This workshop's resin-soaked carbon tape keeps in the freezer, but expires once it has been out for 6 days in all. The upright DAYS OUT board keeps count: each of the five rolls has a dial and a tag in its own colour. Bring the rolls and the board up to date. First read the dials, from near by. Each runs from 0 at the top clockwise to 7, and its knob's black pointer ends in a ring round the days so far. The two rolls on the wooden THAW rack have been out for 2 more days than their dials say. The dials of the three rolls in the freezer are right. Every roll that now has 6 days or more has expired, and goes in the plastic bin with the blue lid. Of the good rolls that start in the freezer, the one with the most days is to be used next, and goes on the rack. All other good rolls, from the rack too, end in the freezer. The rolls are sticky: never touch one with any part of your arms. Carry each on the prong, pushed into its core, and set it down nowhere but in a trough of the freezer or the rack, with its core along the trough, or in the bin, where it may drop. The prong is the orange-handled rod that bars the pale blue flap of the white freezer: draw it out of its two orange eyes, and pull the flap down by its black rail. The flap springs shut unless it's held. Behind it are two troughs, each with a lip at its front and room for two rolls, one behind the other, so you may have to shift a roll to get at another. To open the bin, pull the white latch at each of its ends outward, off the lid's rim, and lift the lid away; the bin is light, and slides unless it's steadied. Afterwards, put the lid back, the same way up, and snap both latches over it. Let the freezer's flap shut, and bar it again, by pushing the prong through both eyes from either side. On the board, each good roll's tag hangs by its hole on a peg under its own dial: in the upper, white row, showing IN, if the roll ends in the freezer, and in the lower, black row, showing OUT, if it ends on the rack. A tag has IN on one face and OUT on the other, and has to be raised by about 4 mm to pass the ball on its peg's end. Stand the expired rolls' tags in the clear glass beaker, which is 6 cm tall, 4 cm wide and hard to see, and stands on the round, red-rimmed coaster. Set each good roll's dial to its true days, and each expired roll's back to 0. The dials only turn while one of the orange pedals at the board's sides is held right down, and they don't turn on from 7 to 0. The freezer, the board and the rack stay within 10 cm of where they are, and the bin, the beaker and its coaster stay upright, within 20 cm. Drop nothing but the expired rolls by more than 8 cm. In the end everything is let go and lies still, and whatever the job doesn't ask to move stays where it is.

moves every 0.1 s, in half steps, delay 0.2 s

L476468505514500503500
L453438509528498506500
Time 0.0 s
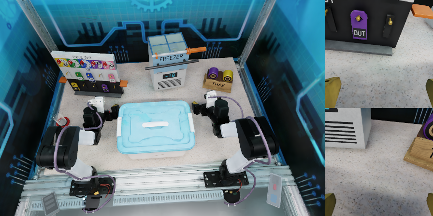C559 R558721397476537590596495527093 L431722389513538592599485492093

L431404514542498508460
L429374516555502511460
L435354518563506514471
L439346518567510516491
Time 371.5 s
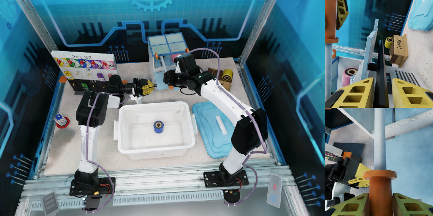C559 R509682400451564558586548520021 L492704407600497508504598480018

R508500474498506502490
R506500474
R506498474
R508500472
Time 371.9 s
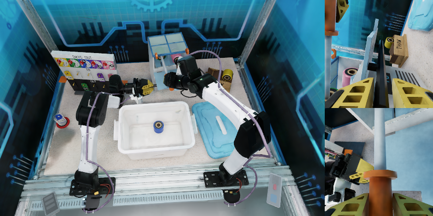C559 R509682398450564559585548520021 L492704407600497508504598480018

R507500478
R507498484
R505498488
R505498490
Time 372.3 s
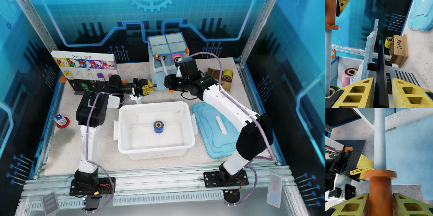C559 R510683396451564559586548520021 L492704407600497508504598480018

R505498490
R505498488
R505498490
R502498494
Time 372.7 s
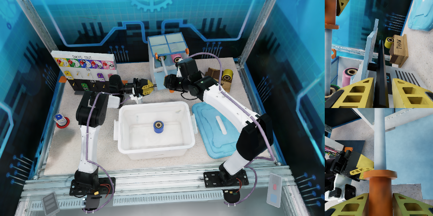C559 R510683395451564559586548519021 L492704407600497508504598480018

hold
R502504498
R502504498
R500504498
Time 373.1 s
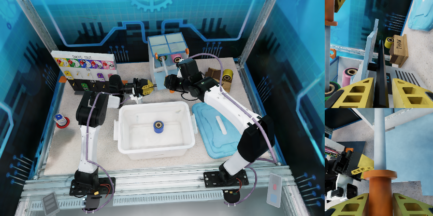C559 R510682395451563560585549517021 L492704407600497508504598480018

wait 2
R502502494
R503500488
R503500484
R503498480
R505500480
R507502480
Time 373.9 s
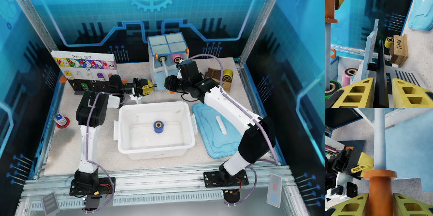C559 R510682393451563560585549518021 L492704407600497508504598480018

R507504484
R505506484498500500490
R505506484
R505506484
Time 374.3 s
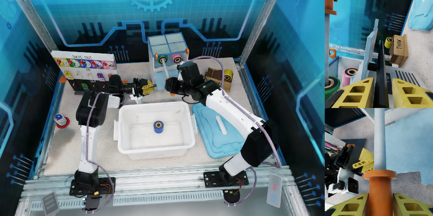C559 R511682390451563560585549518021 L492704407600497508504598480018

R503502490
R500500496
hold
hold
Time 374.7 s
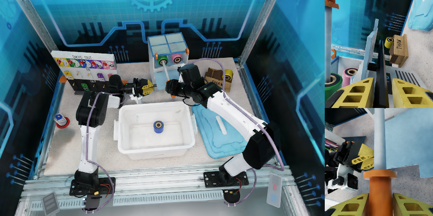C559 R511682388451563559585549518021 L492704407600497508504598480018

hold
R505502490
R507502480
R510500471
R508498468
R510498469
R510504469
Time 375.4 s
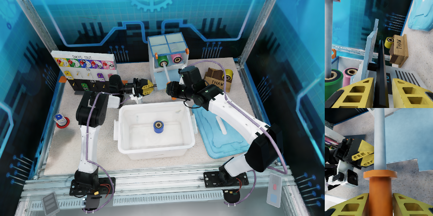C559 R512682384450563560585550519021 L492704407600497508504598480018

R512506463
R514508459496504496490
R517508449494502496490
R519510443494502496490
